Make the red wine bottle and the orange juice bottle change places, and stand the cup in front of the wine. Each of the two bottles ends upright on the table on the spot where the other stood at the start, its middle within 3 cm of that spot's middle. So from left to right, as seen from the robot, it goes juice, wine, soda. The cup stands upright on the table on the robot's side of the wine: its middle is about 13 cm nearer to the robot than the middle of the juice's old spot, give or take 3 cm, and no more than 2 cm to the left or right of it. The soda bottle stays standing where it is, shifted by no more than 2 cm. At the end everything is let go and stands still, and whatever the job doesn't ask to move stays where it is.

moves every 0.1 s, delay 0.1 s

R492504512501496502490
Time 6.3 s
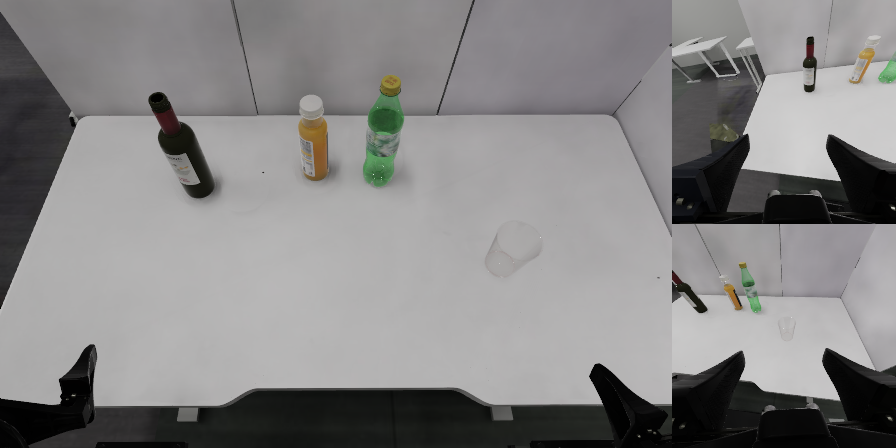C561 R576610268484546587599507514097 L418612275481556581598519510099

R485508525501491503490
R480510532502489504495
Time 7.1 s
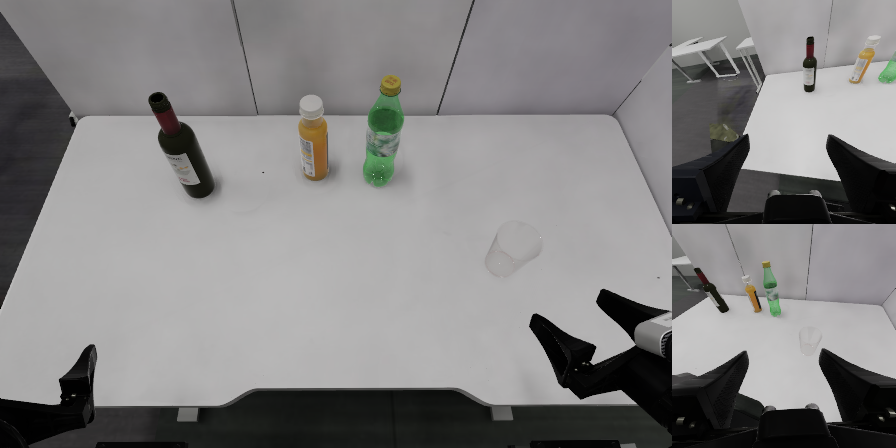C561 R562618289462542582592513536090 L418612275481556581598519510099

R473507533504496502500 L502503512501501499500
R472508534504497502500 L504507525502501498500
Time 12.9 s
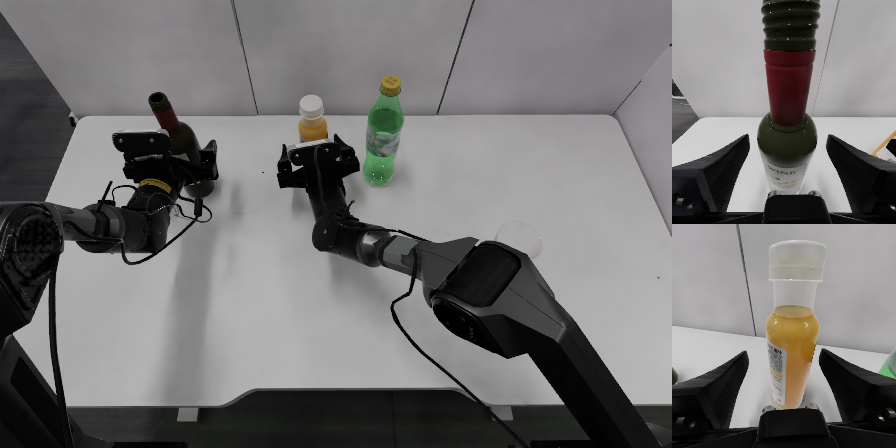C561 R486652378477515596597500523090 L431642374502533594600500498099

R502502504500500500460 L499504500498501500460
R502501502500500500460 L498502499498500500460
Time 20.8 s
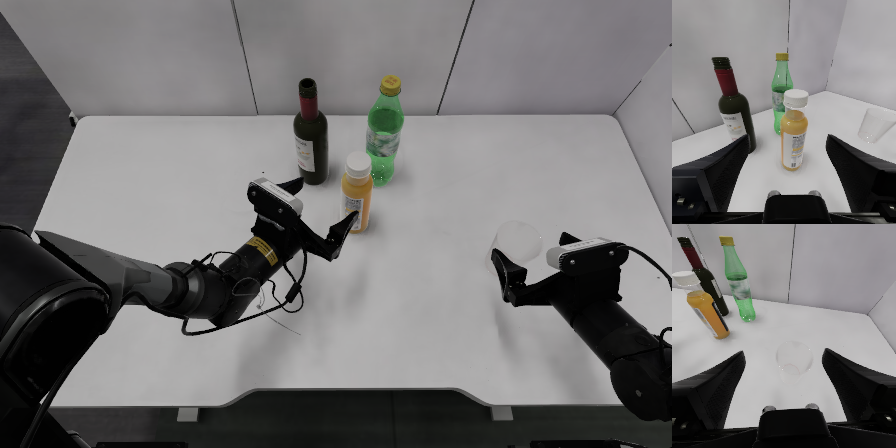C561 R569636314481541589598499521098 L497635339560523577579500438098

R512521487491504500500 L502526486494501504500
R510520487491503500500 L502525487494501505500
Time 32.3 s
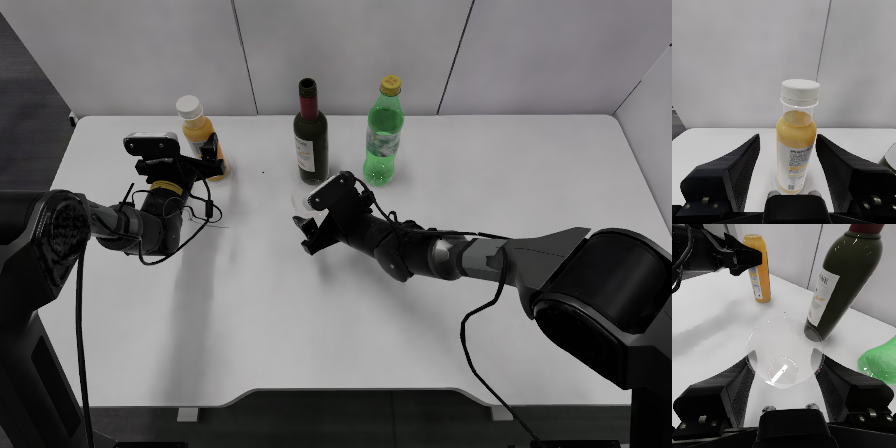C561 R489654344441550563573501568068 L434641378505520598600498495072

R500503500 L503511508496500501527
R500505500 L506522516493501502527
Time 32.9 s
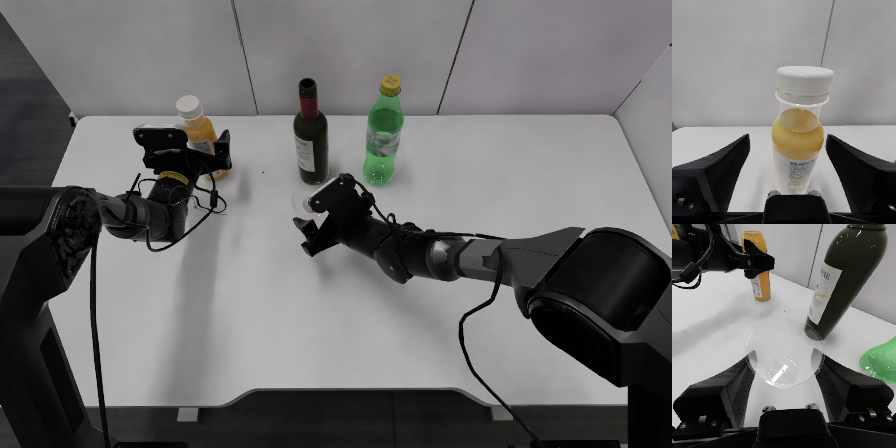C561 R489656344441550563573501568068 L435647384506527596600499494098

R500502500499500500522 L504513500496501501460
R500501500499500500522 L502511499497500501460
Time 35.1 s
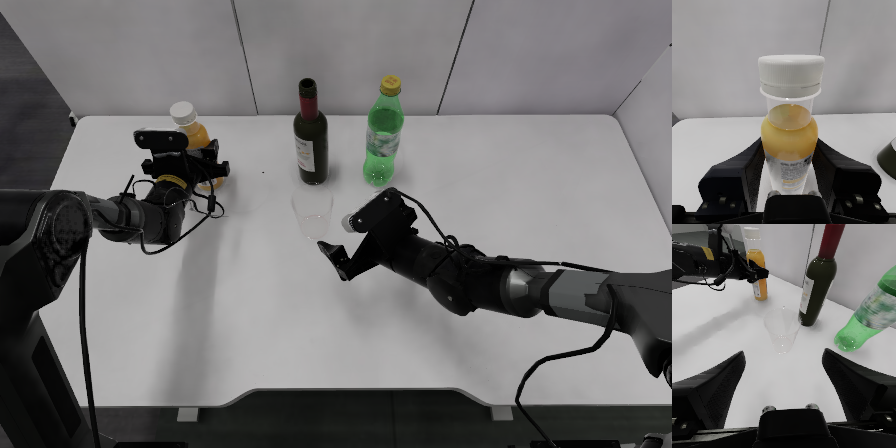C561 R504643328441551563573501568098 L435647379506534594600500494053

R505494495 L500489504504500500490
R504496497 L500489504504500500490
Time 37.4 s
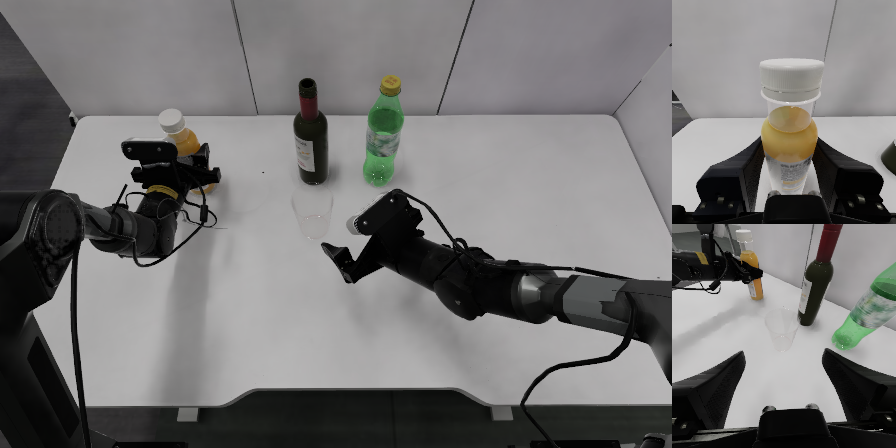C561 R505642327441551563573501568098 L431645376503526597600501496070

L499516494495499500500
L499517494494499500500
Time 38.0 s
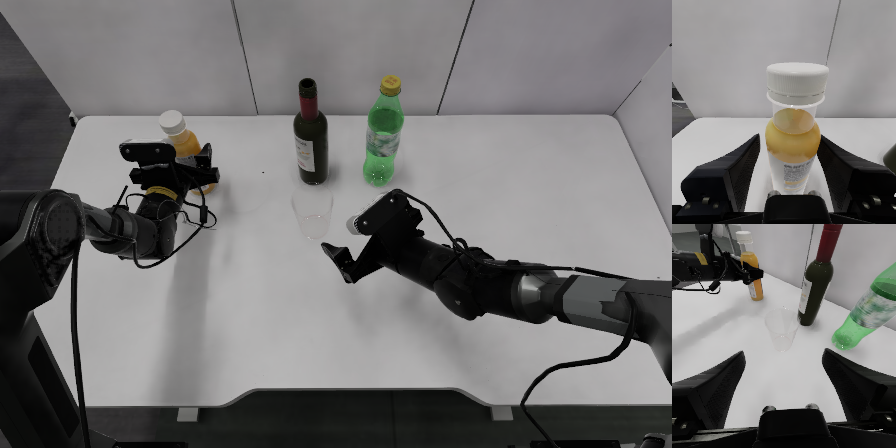C561 R505642327441551563573501568098 L430647374502529596600500498084

L501476459499500500515
L501464452
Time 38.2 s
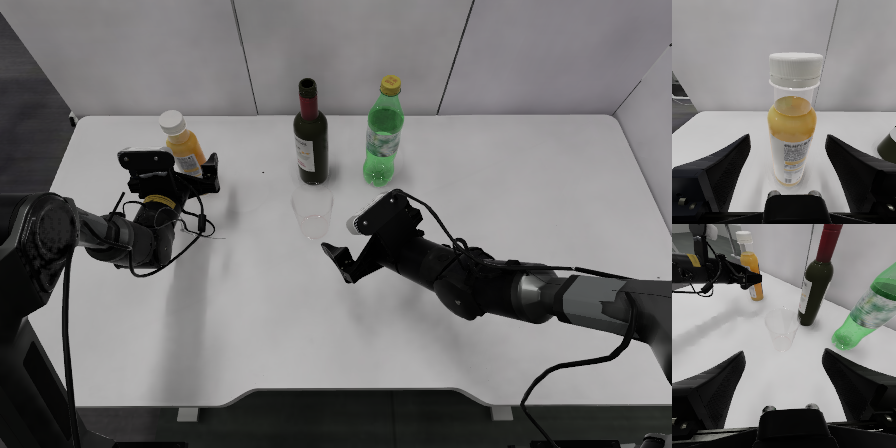C561 R505642327441551563573501568098 L430646367502532595600500498098

L501461452
L501465455
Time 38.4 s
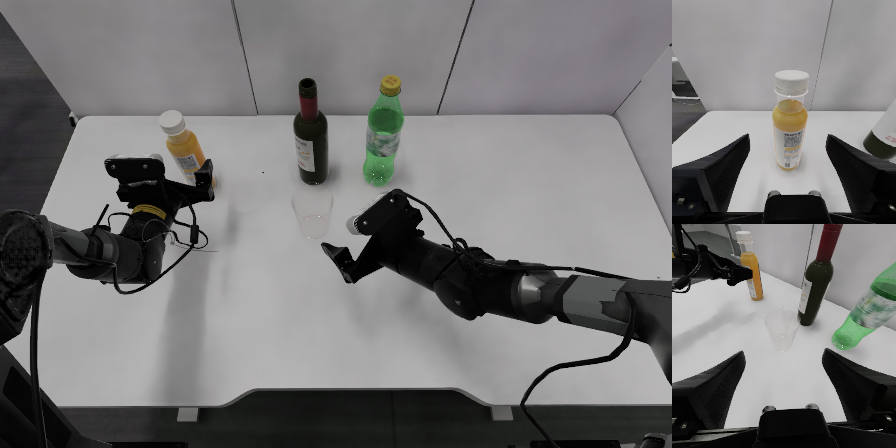C561 R505642327441551563573501568098 L430638357502531595600500498098

L501477471
L501488486
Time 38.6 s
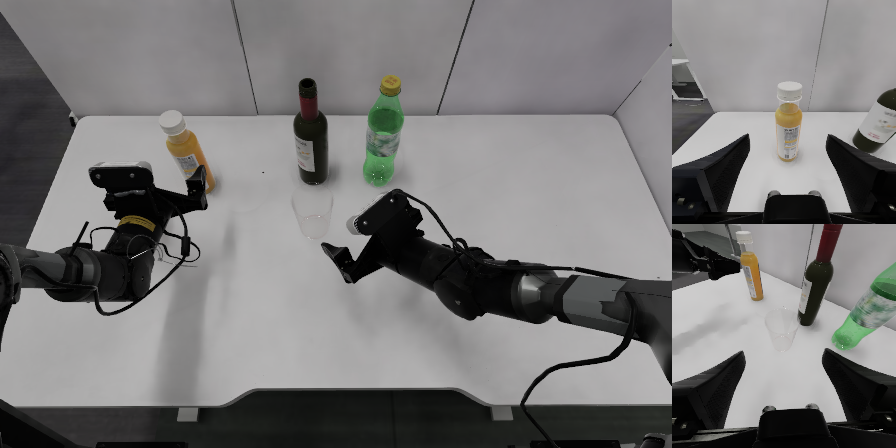C561 R505642327441551563573501568098 L430634352502530595600500498098

L500494497
L501496500
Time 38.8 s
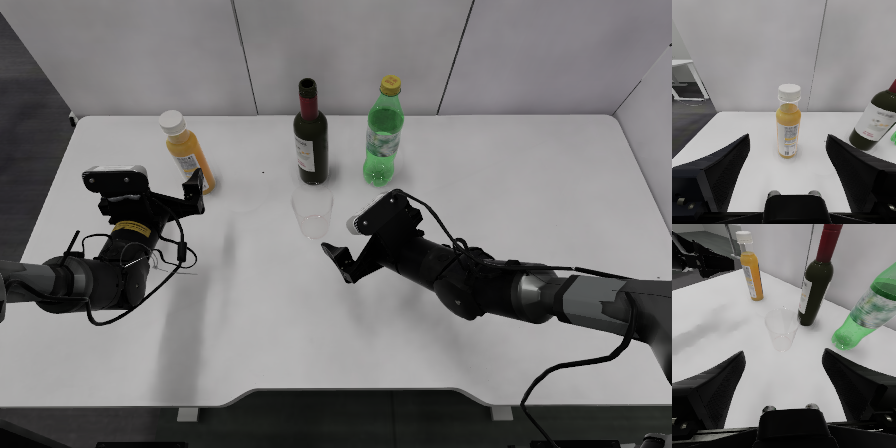C561 R505642327441551563573501568098 L430634352502530595600500498098

L501496500
L501495500
L501496500
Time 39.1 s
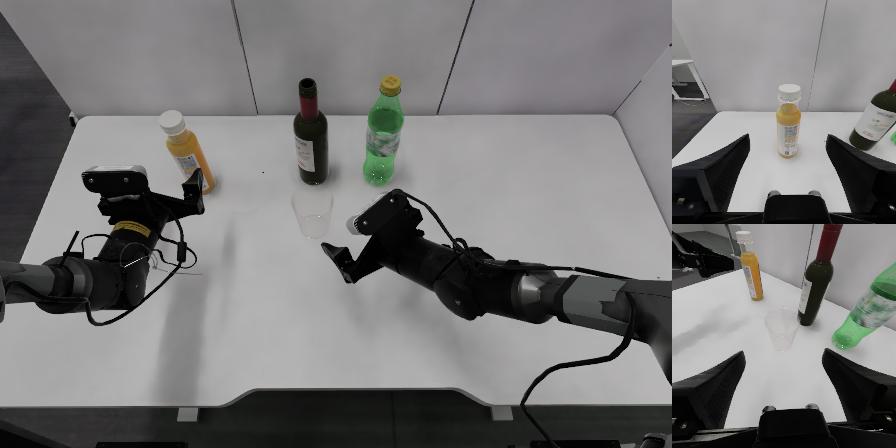C561 R505642327441551563573501568098 L430633352502530595600500498098

L501498500
hold
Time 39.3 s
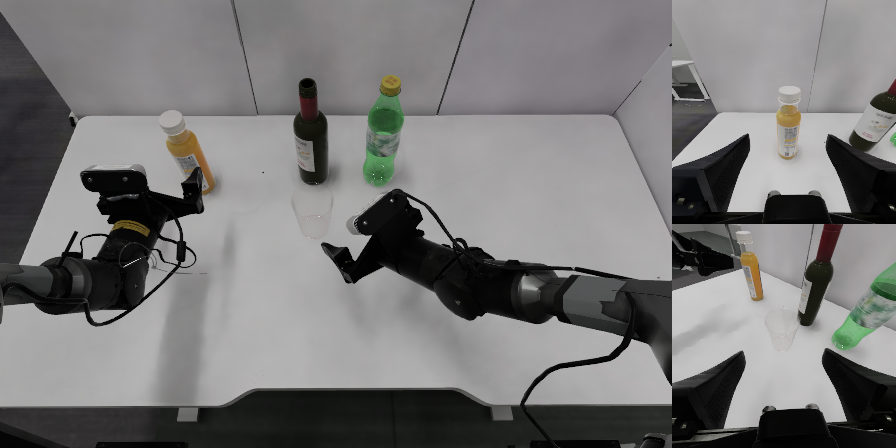C561 R505642327441551563573501568098 L430633352502530595600500498098

hold
hold
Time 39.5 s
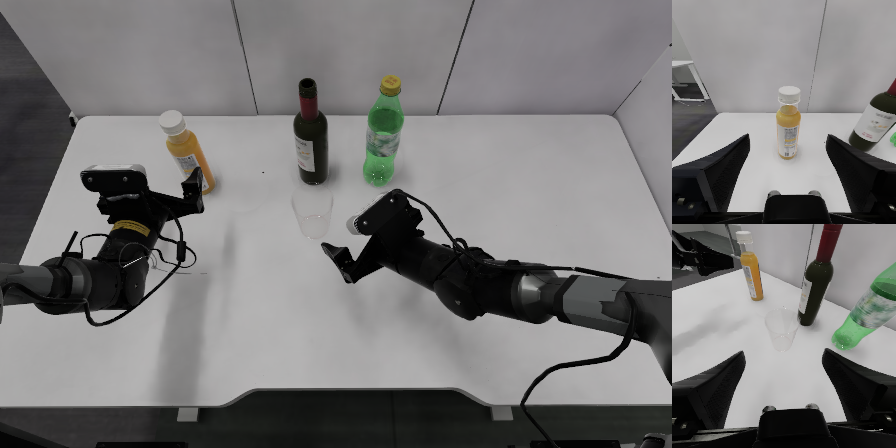C561 R505642327441551563573501568098 L430633352502530595600500498098

hold
hold
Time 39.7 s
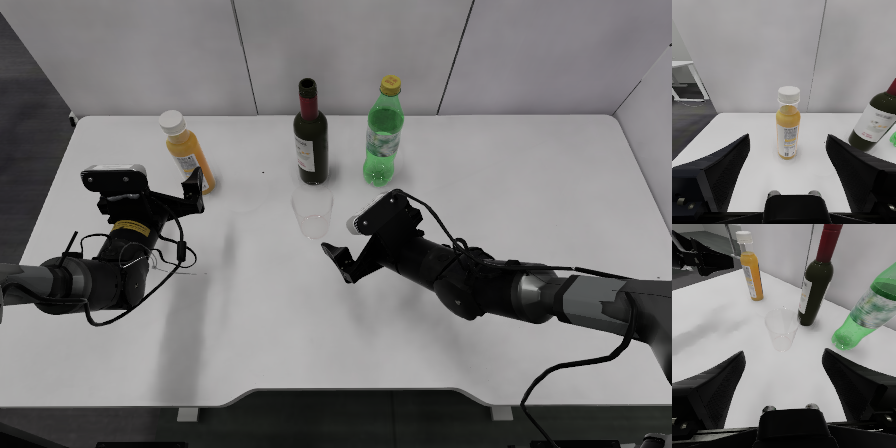C561 R505642327441551563573501568098 L430633352502530595600500498098

hold
hold
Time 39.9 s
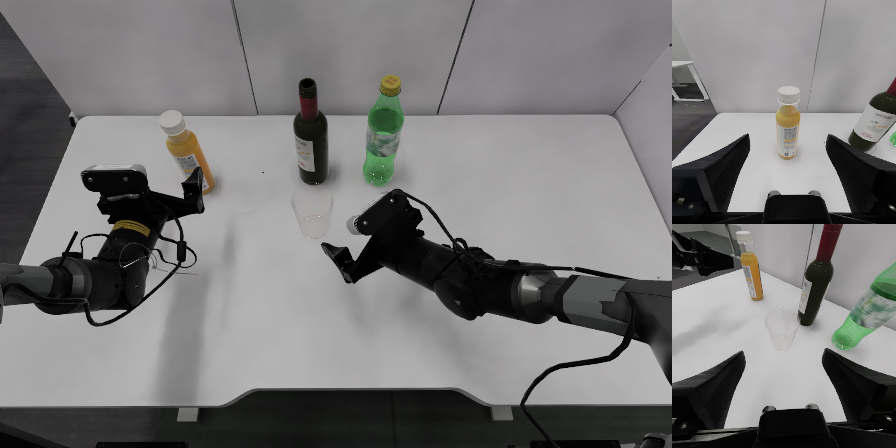C561 R505642327441551563573501568098 L430633352502530595600500498098

hold
hold
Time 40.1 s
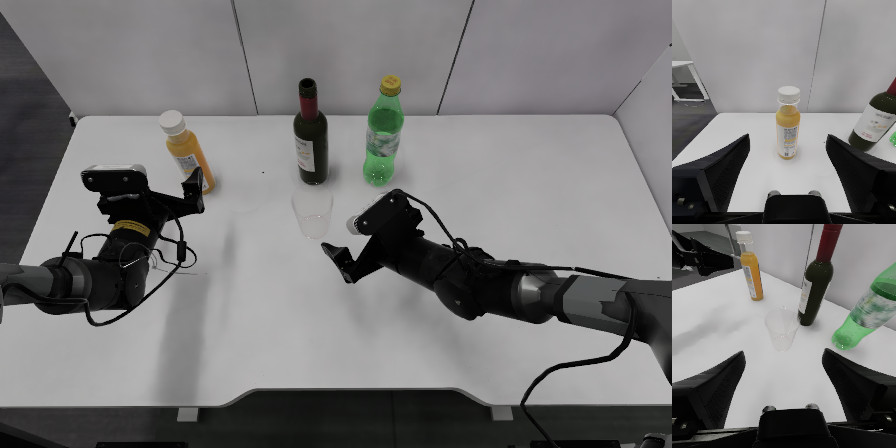C561 R505642327441551563573501568098 L430633352502530595600500498098

hold
hold
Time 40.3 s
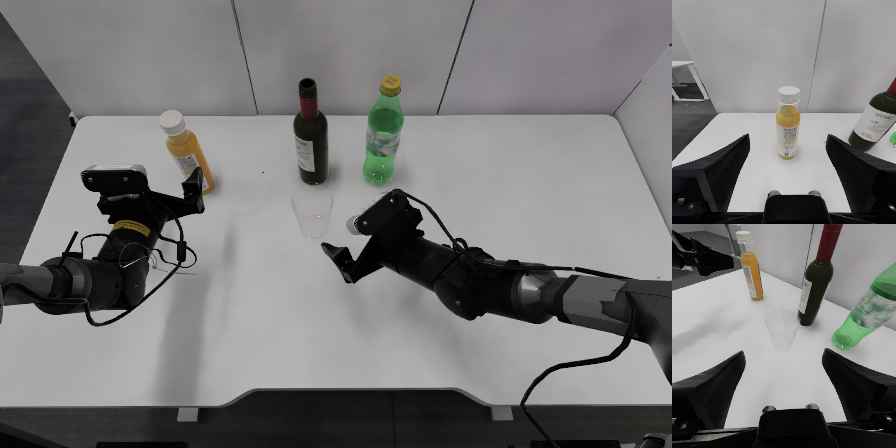C561 R505642327441551563573501568098 L430633352502530595600500498098

hold
hold
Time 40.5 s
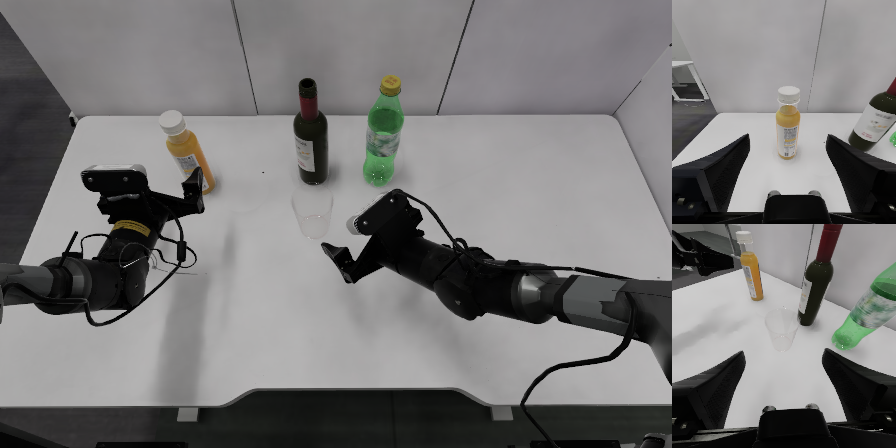C561 R505642327441551563573501568098 L430633352502530595600500498098

done
